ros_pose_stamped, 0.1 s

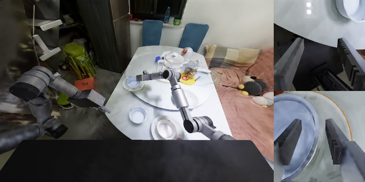R 729 -20 86, 60 47 -64, 40 -87 -27, 26. L 389 171 151, 1 -47 -88, -23 -86 45, 36. Base. Head 0 50. Camera 144 0 622, 64 0 -77, 0 -100 0
right_pose: {position: {x: 0.7295, y: -0.0202, z: 0.0865}, orientation: {x: -0.896, y: -0.141, z: -0.367, w: 0.206}}
right_gripper: {position: 0.0259}
left_pose: {position: {x: 0.3893, y: 0.1712, z: 0.1509}, orientation: {x: 0.965, y: -0.109, z: 0.035, w: 0.238}}
left_gripper: {position: 0.0356}
base: {forward: 0.0000, left: 0.0000, turn_left: 0.000}
head: {pan: 0.000, tilt: 0.871}

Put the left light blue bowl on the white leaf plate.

right_pose: {position: {x: 0.7295, y: -0.0202, z: 0.0865}, orientation: {x: -0.896, y: -0.142, z: -0.368, w: 0.206}}
left_pose: {position: {x: 0.3891, y: 0.1712, z: 0.1508}, orientation: {x: 0.965, y: -0.109, z: 0.034, w: 0.238}}
left_gripper: {position: 0.0361}
